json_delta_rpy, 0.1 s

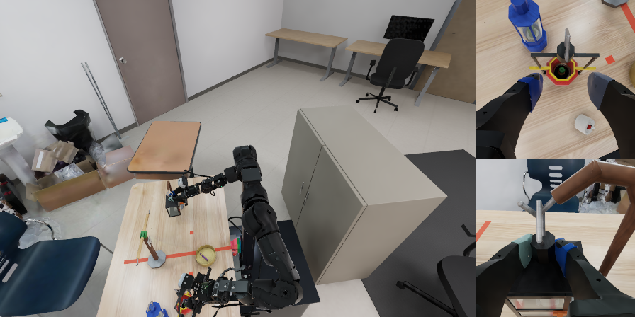R 386 -232 176, 98 9 -18, 9 -100 -1, 22. L 269 258 206, 65 -27 -71, -38 -92 0, 43. Camera 123 560 1116, -10 -74 -66, -99 13 0

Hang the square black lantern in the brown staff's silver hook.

{"right": {"position": {"x": 0.1, "y": 0.5, "z": -0.8}, "grip": 0.09}, "left": {"grip": 0.44}}
